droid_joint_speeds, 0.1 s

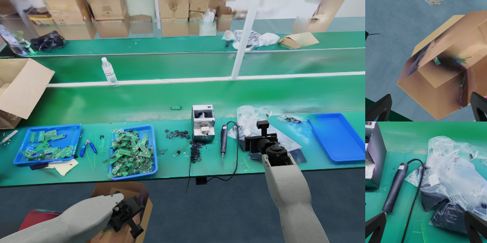R joints 5 -9 0 97 -1 -41 1, 598 -291 261, 78 -6 -63, 2 -99 13, 89. L joints 13 58 -66 -99 -50 -1 55, 309 288 94, -1 0 -100, -65 76 0, 89. Torso joints -65. Base. Camera 163 63 979, 60 -2 -80, -2 -100 0

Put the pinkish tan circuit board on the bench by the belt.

[0.00, 0.00, 0.00, 0.00, 0.00, 0.00, 0.00, 0.01, 0.00, 0.00, 0.00, 0.00, 0.00, 0.00, 0.00, 0.00, 0.000, 0.049, 0.000, 0.00]
